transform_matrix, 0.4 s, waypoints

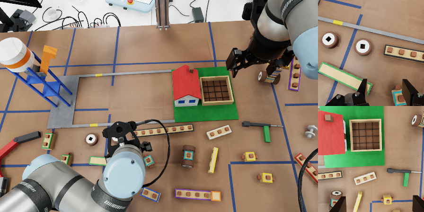R 502 -246 335, 2 -4 -100, 1 -100 4, 87. L 344 114 149, 38 16 -91, 30 -95 -4, 51. Camera 192 -19 828, 41 5 -91, 0 -100 -5
right matrix: 1.000 0.009 0.019 0.502 0.010 -0.999 -0.042 -0.246 0.018 0.042 -0.999 0.335; gripper: 0.087
left matrix: 0.878 0.295 0.376 0.344 0.253 -0.954 0.158 0.114 0.405 -0.044 -0.913 0.149; gripper: 0.051

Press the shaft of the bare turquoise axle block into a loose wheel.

left matrix: 0.735 0.442 0.515 0.295 0.364 -0.897 0.251 0.049 0.573 0.003 -0.820 0.061
